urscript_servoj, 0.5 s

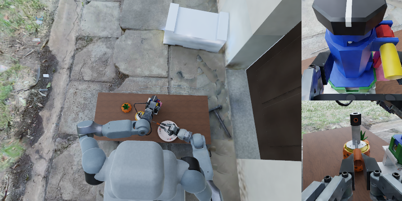R joints 83 -60 -144 111 14 9 -58, 284 -88 318, 40 88 -25, 92 -40 5, 12. L joints 24 -60 53 -115 -73 16 -68, 459 -58 324, 77 -27 -57, -33 -94 0, 65. Camera 70 -38 1529, 31 1 -95, 3 -100 0
servoj([1.4454, -1.0535, -2.5137, 1.9436, 0.2420, 0.1615, -1.0137]) # right
rq_move(224) # right
servoj([0.4168, -1.0498, 0.9213, -2.0131, -1.2743, 0.2823, -1.1863]) # left
rq_move(91) # left

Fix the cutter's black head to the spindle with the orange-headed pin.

rq_move(255) # right
servoj([0.4015, -1.0516, 0.9001, -2.0497, -1.3078, 0.3105, -1.2233]) # left
rq_move(103) # left
